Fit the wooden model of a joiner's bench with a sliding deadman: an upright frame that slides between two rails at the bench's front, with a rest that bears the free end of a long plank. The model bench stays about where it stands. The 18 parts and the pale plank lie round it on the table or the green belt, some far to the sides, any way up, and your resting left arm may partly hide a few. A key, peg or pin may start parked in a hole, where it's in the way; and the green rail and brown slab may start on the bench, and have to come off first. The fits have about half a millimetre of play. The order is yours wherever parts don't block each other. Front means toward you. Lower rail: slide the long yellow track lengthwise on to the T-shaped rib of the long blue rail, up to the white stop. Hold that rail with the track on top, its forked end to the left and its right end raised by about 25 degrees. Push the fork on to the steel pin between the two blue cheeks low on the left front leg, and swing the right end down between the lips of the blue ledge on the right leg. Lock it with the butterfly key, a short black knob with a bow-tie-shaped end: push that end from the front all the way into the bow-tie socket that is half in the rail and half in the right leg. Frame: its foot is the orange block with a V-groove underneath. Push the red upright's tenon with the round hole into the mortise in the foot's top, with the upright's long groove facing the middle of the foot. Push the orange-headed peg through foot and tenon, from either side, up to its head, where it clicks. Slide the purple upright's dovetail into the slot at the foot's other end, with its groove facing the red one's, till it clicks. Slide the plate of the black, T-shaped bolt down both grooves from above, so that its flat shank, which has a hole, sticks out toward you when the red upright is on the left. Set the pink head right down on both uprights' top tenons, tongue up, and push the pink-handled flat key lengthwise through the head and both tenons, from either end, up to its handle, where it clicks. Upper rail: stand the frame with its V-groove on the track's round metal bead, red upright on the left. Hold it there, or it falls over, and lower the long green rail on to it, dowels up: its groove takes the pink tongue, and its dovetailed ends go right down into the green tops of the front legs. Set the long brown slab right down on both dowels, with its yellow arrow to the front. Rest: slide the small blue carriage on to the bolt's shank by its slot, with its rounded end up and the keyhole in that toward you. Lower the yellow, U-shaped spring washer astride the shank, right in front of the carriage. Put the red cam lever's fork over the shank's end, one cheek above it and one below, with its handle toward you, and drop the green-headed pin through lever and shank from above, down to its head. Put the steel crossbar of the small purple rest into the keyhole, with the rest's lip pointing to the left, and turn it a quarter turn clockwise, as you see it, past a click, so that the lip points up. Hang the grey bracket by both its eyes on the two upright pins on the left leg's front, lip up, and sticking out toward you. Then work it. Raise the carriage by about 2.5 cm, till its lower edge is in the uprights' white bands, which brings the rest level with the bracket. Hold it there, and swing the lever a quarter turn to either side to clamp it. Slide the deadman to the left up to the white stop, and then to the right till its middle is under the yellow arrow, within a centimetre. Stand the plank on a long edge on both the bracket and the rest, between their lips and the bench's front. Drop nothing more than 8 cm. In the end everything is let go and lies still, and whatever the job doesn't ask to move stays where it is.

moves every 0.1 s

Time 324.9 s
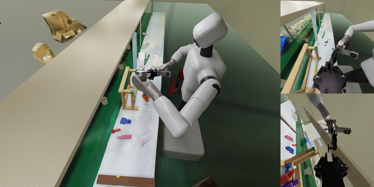C546 R518660453438464430496413549019e612659552 L514650451516547587599489488013e549632326

R507503505
R506504505
R506503505
R506503505
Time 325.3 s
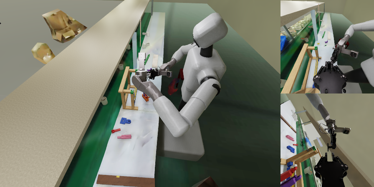C546 R520661455438464430496413549019e614657554 L514650451516547587599489488013e549632326

R506504504
R506504504
R504502502
R502501500
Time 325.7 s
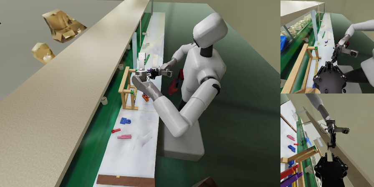C546 R521662456438464430496413548019e615656554 L514650451516547587599489488013e549632326

hold
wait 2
R501501513497501499500
R502502525495502497500
R502507542493504494500 L502505501496504503490
